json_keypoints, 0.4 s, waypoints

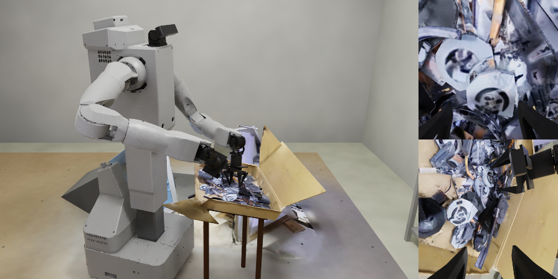R 501 -231 220, 9 72 -69, 35 62 70, 44. L 507 -15 58, 6 -32 -95, -91 37 -18, 64. Camera 961 -1655 914, -32 88 -34, 94 34 0
{"right": {"points": [490.1, -317.8, 302.4, 489.6, -251.1, 197.7, 512.1, -211.4, 242.2]}, "left": {"points": [499.8, 22.9, 171.8, 468.2, 0.4, 50.6, 544.9, -31.1, 65.9]}}

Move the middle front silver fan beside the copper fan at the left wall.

{"right": {"points": [490.1, -317.4, 302.3, 489.4, -250.7, 197.6, 511.8, -211.0, 242.2]}, "left": {"points": [496.7, 20.4, 156.3, 463.7, -2.6, 35.5, 541.6, -34.2, 50.3]}}
